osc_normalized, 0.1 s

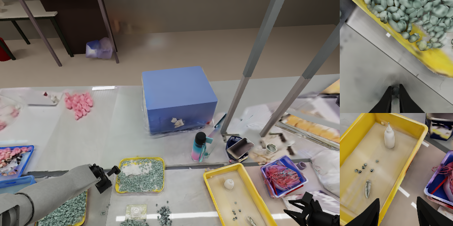R 306 -424 201, 51 47 -72, 68 -73 0, 45. L 453 431 14, 2 0 -100, -74 -68 -2, 10. Base. Camera 160 62 995, 64 1 -76, -1 -100 -2

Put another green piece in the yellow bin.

[0.000, 0.000, 0.000, 0.000, 0.000, 0.000, -0.01, -0.014, -0.005, -0.010, 0.000, 0.007, 0.002, 0.91, 0.000, 0.000, 0.000]
